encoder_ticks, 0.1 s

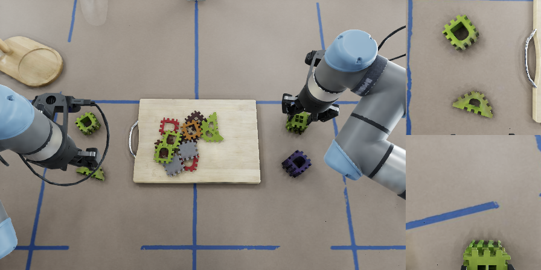R joints 43 -63 88 -79 118 71, 526 -287 47, 0 1 -100, -25 -97 -1, 47. L joints -33 -107 -113 -92 -112 -66, 380 262 116, 0 0 -100, -1 -100 0, 61. Camera 195 -17 815, 35 -1 -94, -1 -100 1
2543,1329,3044,1151,3386,2851,47,1668,828,759,1004,772,1301,61

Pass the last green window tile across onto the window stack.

2540,1333,3041,1145,3382,2850,61,1668,828,759,1004,772,1301,61
